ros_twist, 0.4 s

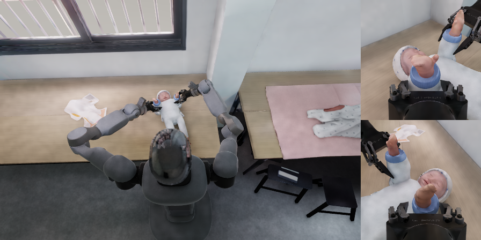R 653 10 135, 14 73 -67, 98 -19 0, 69. L 605 142 130, 57 -48 -67, -65 -76 1, 70. Camera -182 -37 1406, 46 1 -89, -2 -100 -2

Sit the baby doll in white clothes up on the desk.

right_twist: {linear: {x: 0.000, y: -0.001, z: 0.001}, angular: {x: 0.00, y: -0.01, z: 0.01}}
right_gripper: {position: 0.013}
left_twist: {linear: {x: 0.000, y: 0.001, z: 0.002}, angular: {x: 0.00, y: 0.00, z: 0.00}}
left_gripper: {position: 0.022}
